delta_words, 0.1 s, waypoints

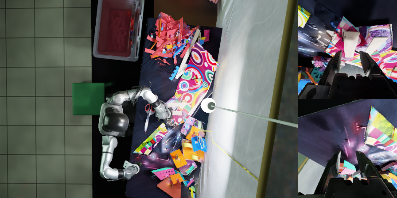R -132 1922 -519, 26 96 -8, 34 -1 94, 37. L 99 1964 -139, 43 90 1, 0 -1 100, 44. Camera 2006, -3 100 -2, 100 3 0

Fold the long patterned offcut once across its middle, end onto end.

R left 2 down 16 away 38 tipaway 1 ccw 2 close 3 L left 16 up 38 away 26 tipnear 1 cw 1 tipleft 1 open 1
